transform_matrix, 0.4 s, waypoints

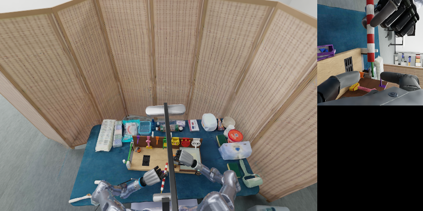R 320 -61 261, -1 90 -44, 11 43 89, 33, tips -12 97 121, -23 131 134, -28 81 85, -45 82 78, -63 85 73. L 243 -17 247, 29 -87 -40, -15 -45 88, 12, tips -6 95 114, 14 113 143, 16 84 79, 34 90 74, 51 88 66. Camera -105 22 1252, 69 -2 -73, -5 -100 -2
right matrix: -0.994 0.111 -0.009 0.320 0.041 0.435 0.900 -0.061 0.104 0.894 -0.437 0.261; gripper: 0.033; thumb: -0.012 0.097 0.121; index: -0.023 0.131 0.134; middle: -0.028 0.081 0.085; ring: -0.045 0.082 0.078; little: -0.063 0.085 0.073
left matrix: 0.944 -0.151 0.294 0.243 0.198 -0.452 -0.870 -0.017 0.265 0.879 -0.396 0.247; gripper: 0.012; thumb: -0.006 0.095 0.114; index: 0.014 0.113 0.143; middle: 0.016 0.084 0.079; ring: 0.034 0.090 0.074; little: 0.051 0.088 0.066

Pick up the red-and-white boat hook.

right matrix: -0.998 0.066 0.002 0.299 0.027 0.384 0.923 -0.028 0.060 0.921 -0.385 0.247; gripper: 0.030; thumb: -0.013 0.097 0.122; index: -0.023 0.132 0.135; middle: -0.028 0.082 0.085
left matrix: 0.944 -0.150 0.294 0.243 0.199 -0.452 -0.870 -0.017 0.263 0.879 -0.397 0.247; gripper: 0.000; index: 0.014 0.112 0.143
